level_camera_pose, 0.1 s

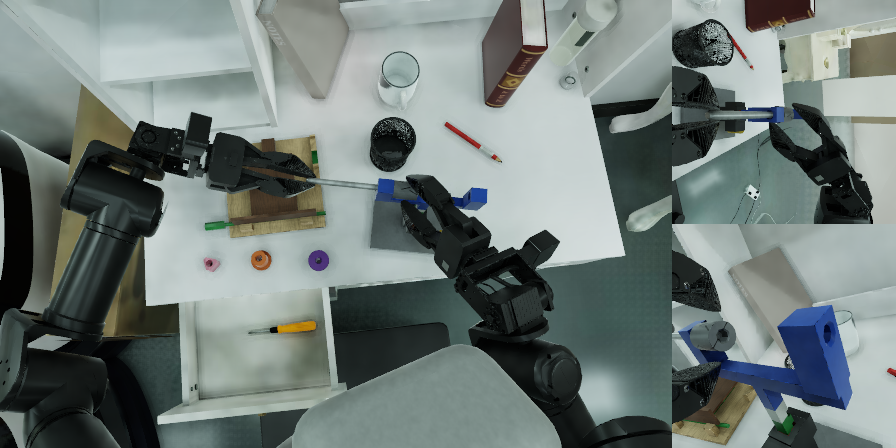R 119 772 214, -49 44 75, -6 84 -54, 52. L -46 773 234, 94 34 -10, -11 0 -99, 10. Camera 1003, 0 98 20, 100 0 0
R530693304451544575494584446052 L488693308594534490489500401010

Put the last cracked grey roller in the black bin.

R530693304451544575494584447048 L489693308594534490489500401000
